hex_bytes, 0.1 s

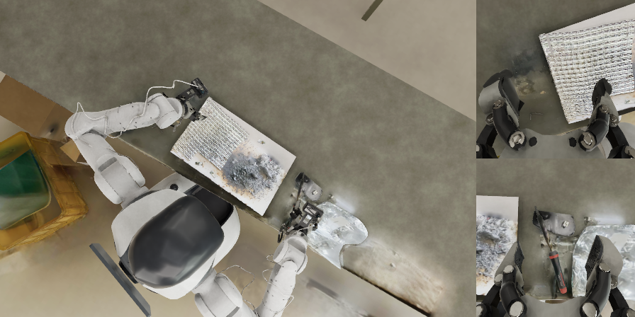R 291 1270 -106, 42 62 66, 85 -1 -53, 90. L -159 1273 297, 37 89 26, 61 -2 -79, 101. Camera 1463, 1 100 7, 100 -1 0

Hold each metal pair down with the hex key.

7B57FD8178258007DC4B67707A380C8197927E3303
